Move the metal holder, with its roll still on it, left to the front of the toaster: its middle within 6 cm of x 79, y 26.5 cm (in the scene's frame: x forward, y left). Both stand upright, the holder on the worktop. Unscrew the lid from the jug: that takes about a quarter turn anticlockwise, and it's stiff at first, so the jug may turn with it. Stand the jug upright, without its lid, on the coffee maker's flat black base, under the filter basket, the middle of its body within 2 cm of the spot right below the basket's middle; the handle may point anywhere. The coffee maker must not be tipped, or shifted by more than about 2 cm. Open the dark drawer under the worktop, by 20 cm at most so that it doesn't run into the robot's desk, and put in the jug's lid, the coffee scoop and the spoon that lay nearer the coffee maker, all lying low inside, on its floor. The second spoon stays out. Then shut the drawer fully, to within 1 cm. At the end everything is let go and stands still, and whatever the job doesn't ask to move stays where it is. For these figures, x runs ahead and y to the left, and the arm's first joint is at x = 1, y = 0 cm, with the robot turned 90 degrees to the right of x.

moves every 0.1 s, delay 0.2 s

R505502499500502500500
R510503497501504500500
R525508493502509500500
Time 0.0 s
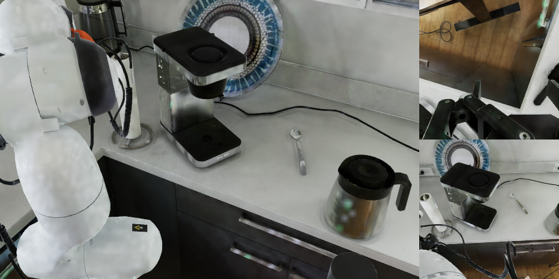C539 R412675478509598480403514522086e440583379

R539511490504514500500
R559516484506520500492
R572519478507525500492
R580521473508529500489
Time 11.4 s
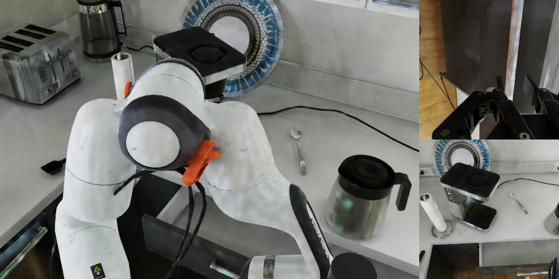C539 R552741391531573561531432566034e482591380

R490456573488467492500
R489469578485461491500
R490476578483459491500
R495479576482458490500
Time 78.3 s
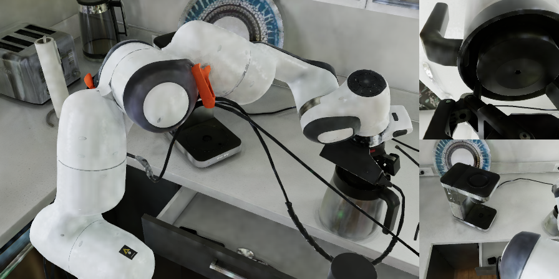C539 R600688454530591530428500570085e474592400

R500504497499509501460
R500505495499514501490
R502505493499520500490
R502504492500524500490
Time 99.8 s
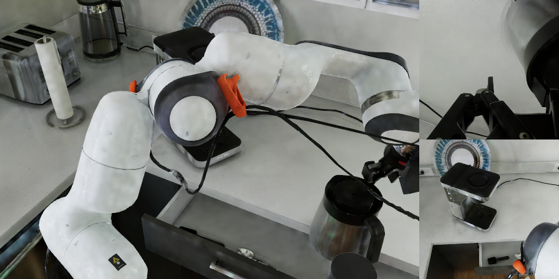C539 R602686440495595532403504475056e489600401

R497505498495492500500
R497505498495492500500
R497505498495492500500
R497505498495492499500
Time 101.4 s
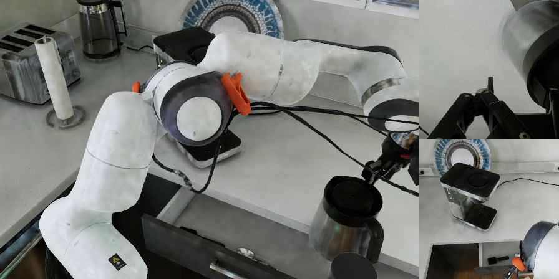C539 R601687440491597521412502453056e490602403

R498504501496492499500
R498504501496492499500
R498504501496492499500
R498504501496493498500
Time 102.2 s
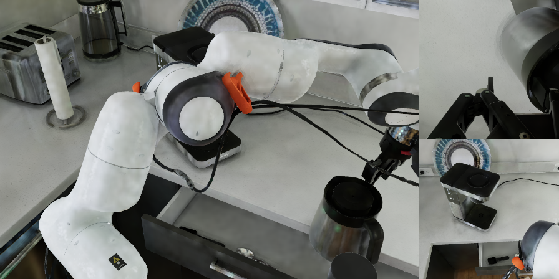C539 R600687440491598515417501444056e490603403

R499504501498496499500
R500504501498497499500
R500504501498497499500
R500504501498498499500
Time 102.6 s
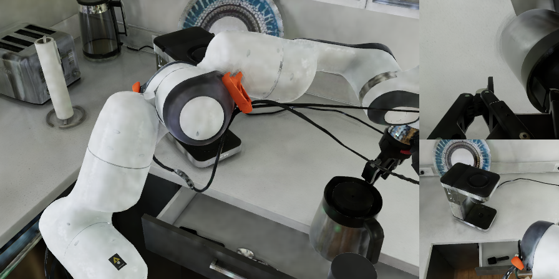C539 R600687440491599514418500442056e490603404

R500504501498498499500
R500504500498498499500
R500504500498498499500
R500504500498498499500
R500504501498498499500
R500504500498498499500
R500504501498498499500
R500504500498498499500
R500504501498498499500
R500505501498498499500
R500506501498498499500
R500508501498498499500
R500509501498498499500
R500511501498498499500
R500511501498498499500
R500512501498498499500
R500512501498498499500
R500512501498498499500
R500512501498498499500
R500512501498498499500
R500512501498498499500
R500512501498498499500
R500512501498498499500
R500512501498498499500
R500512501498498499500
R500512501498498499500
R500512501498498499500
R500512501498498499500
R500512501498498499500
R500511501498498499500
R499510500498498499500
R499509499498498499500
R498508497498498499500
R497508497497498499494
R496507496497498499494
R496507495497498498492
R496507494497498498500
R495507494497498498492
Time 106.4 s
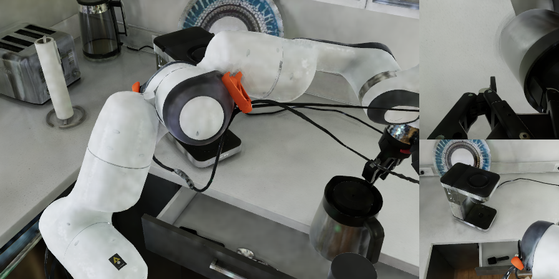C539 R599687440490599513419500442050e490603404

R495507493497499497500
R494507493497499497492
R494507492497499497500
R494507492497500497493
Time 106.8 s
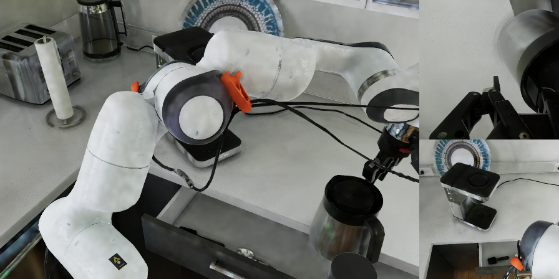C539 R599687440490599512419499441041e490602404

R494507492497500497500
R494507492497500497493
R494507492497500497495
R493507491497500497493
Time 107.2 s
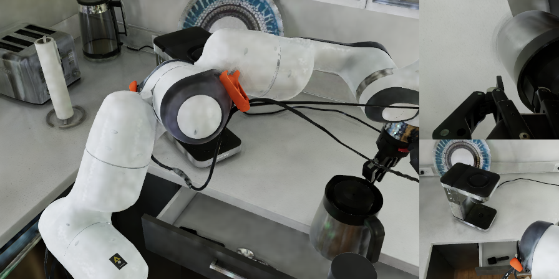C539 R598687440491599511420499440033e489602404

R494507491497501497500
R493507491497501496493
R494507492497501496500
R493508491497501496493
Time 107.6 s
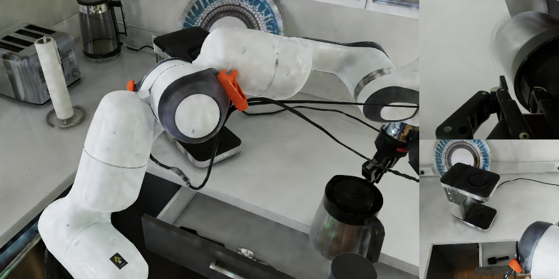C539 R597686439491599510420499440025e488601403

R494508492497501497500
R493508491497501497492
R494508492497501497500
R493508492497501497492
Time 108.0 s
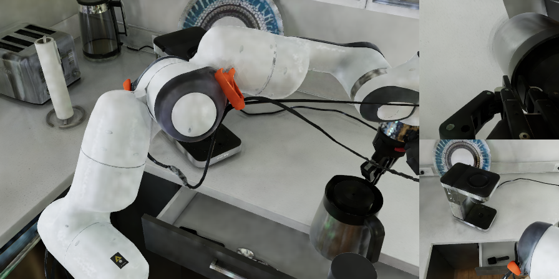C539 R596686438492599509420499440016e487600403

R494507492497501497495
R494507492498502497491
R495507493498501497491
R495507493498501497489
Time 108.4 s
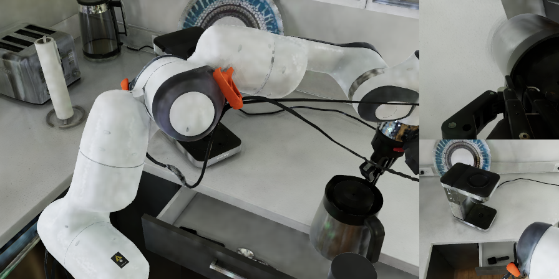C539 R596686438493599508420499440011e486599403

R495507493498501498490
R495507493498501498490
R495507494498501498490
R495507494498501498490
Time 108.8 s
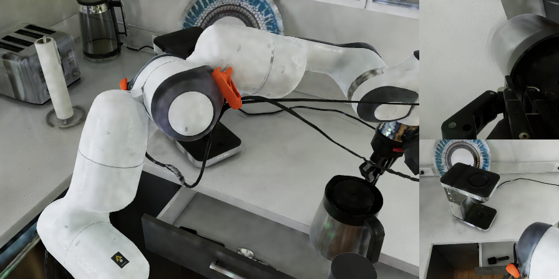C539 R596686438493599508420499440011e486599403

R495507494498501498490
R495507494498501498490
R495507494498501498490
R495507494498501498490
R495507494498501498490
R495507494498501498490
R495507494498501498490
R495507494498501498490
R495507494498501498490
R495507494498501498490
R496506494498501498490
R496506495
R498505497
R499504499499501499490
R501504501
R502503504
R504503506
R505502509
R507502511
R508502513
R509501515
R510501517
R511501519
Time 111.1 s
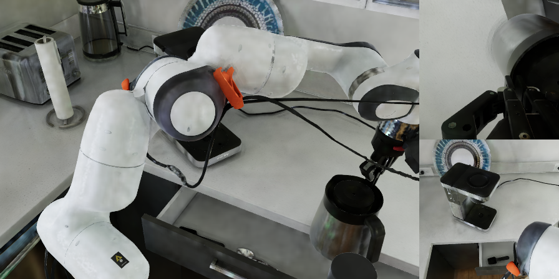C539 R596686439493599507420498440011e487600403

R511501520
R511501522
R511501523
R512501525502502499490
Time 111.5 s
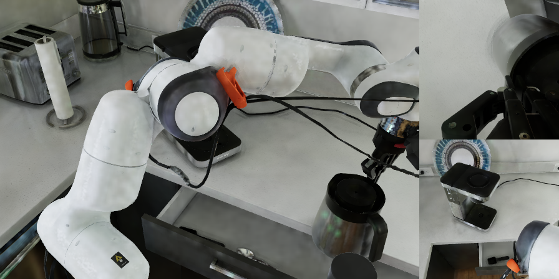C539 R598686440493600506421498439011e488602405

R512501526502502499490
R500500500500500500490
hold
R496500494
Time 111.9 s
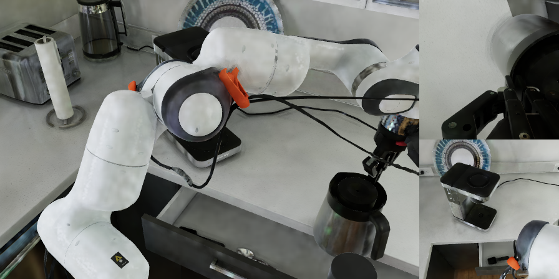C539 R599686442493600505421497439010e489603406

R497500495
R497500495
R498500497
R499500499
R502500505
R505500510
R508500516
R511500522
R514500528
R516500533
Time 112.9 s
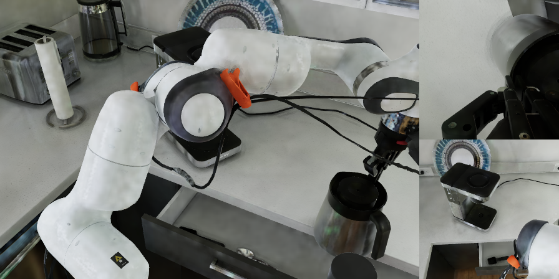C539 R599686442492600504421496439010e490604406

R514500536502503499490
R500500500500500500490
hold
R497500496
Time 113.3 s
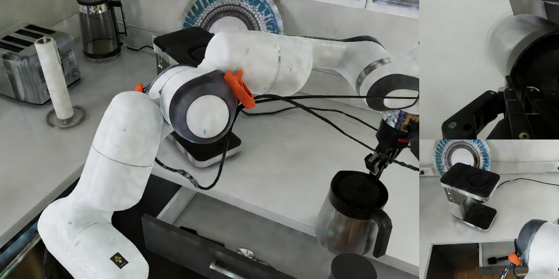C539 R600686444491600503421494438010e492606408

R498500496
R498500496
R498500497
R498500498
R499501500
R500501501
R501501503
R502501505
R502501505
R503501506
R503501507
R504501508
R504501508
R505501509
R505501510
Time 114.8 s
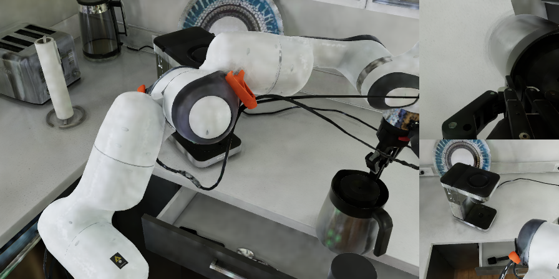C539 R600686444490600502422494438010e493607408

R505501510
R505501511
R506501512
R506501512
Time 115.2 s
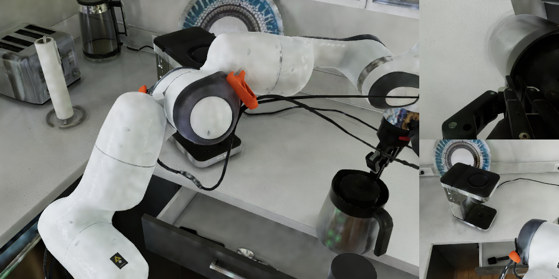C539 R600686444490599502422493438010e493608408

R506501513
R506501513
R506501514
R507501515
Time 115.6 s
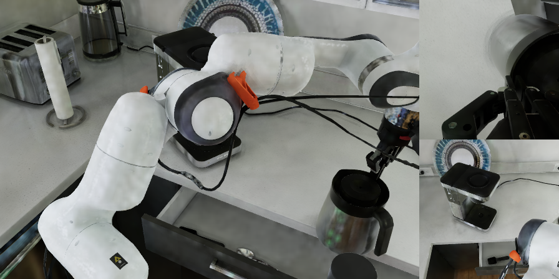C539 R601686444490599501422493438010e494608409

R507501515
R507501516
R507501516
R507501517
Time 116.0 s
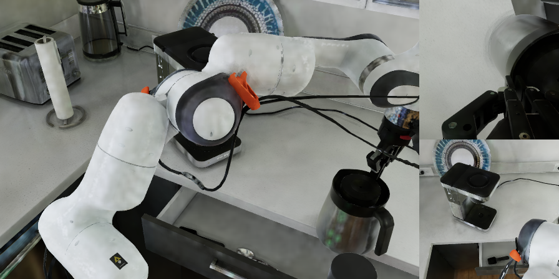C539 R601686445489599501422492438010e494609409

R507501517
R507501517502501498490
R507501517502502498490
R507501517502502498490
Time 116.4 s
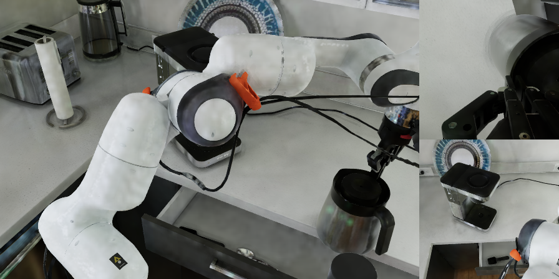C539 R601686445489599500422492437010e495609409

R507502518503502498490
R507502518503502498490
R508502518503502499490
R508502518503502499490
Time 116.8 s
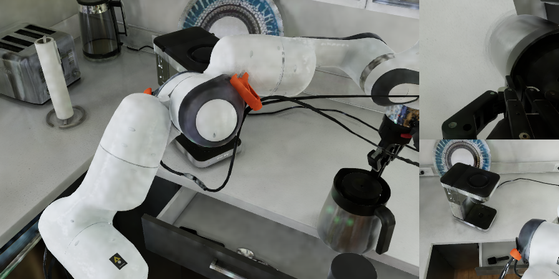C539 R602686446489599500422492437010e495610410

R508502519503502498490
R508502519503502498490
R507502519503502498490
R507502519503502498490
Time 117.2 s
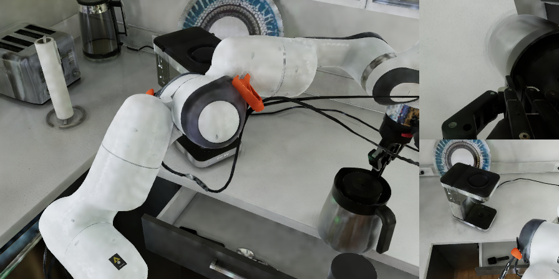C539 R602686446489599500423491437010e496611410

R507502519503502498490
R507502519503502498490
R507502520503502498490
R500500500500500500490
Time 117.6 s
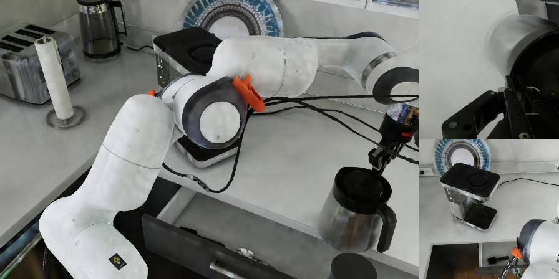C539 R602686447489599499423491437010e496612410

R500500500
hold
hold
hold
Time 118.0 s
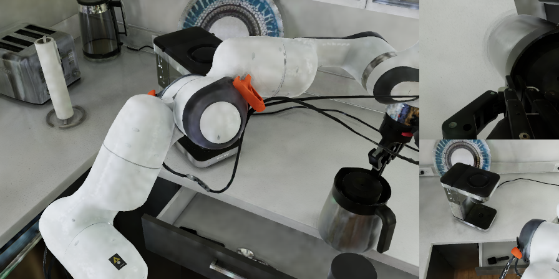C539 R602686446488599499423490437010e497612410

hold
R501500502
R502499504
R503498508
R504498512
R506497515
R507496519
R507496521
R508496523
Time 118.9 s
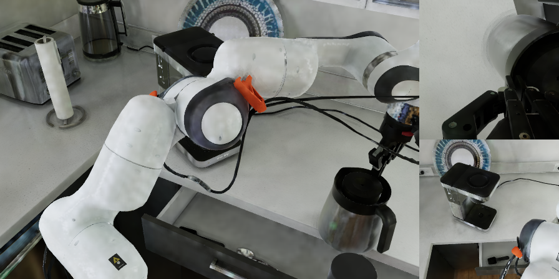C539 R602686447488599498423489437009e497613410

R508496525
R508496525502502499490
R507496526503502499490
R507496526503502498490
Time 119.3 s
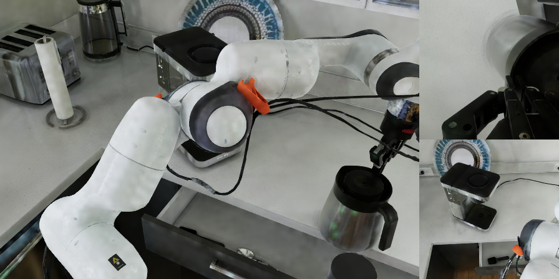C539 R603686449487599496424488436009e499616411

R500500500500500500490
hold
hold
hold
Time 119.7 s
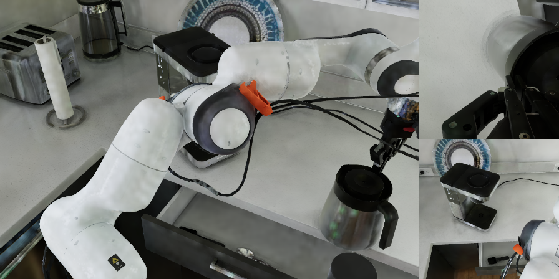C539 R603686449487599496424487436009e500617412

hold
R500500501
R500500501
R501499504501500498490
R502498506502500497490
R502497509503500497490
R503497512504500496490
R503496515504500495490
R504496517504500495490
R505496520505500495490
R505496522505500495490
R505496524505500495490
R505496526505500495490
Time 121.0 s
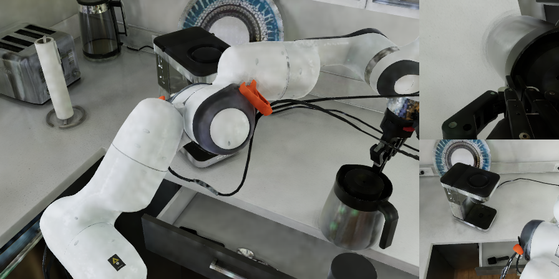C539 R604686450487599496424487436009e500617412

R500500500500500500490
hold
hold
hold
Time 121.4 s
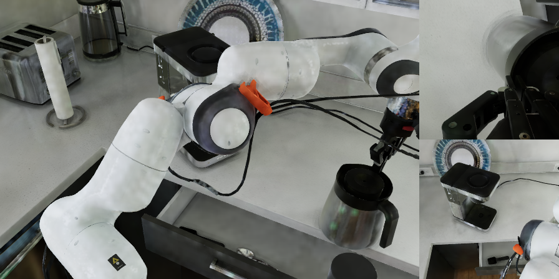C539 R604686450488599496424488436009e500617412

hold
R501500501
R502500502
R502500502
R502500503
R503499506501500498490
R503498508502500497491
R504497511503500496491
R505497514504500495491
R505496516504500495491
R506496519504500494491
R506496522505500494491
R506496524505500495491
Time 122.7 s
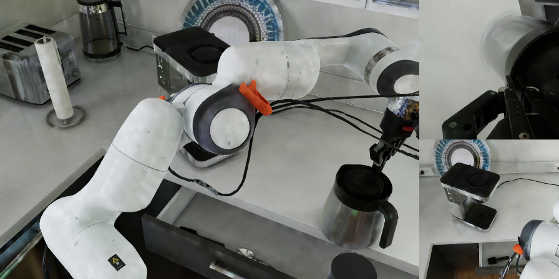C539 R603686450487599496424487436009e500617412

R500500500500500500491
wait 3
R500500500500500500514
R500500500500500500506
R500500500500500500506
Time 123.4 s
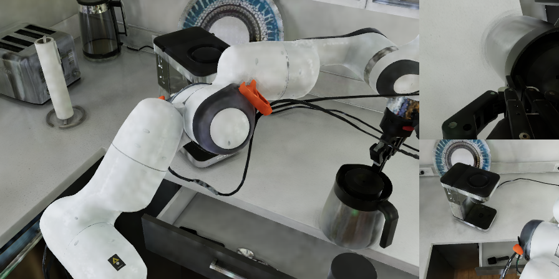C539 R604686450487599496424488436009e500617412

R500497500
R501497500
R501496500
R501495500
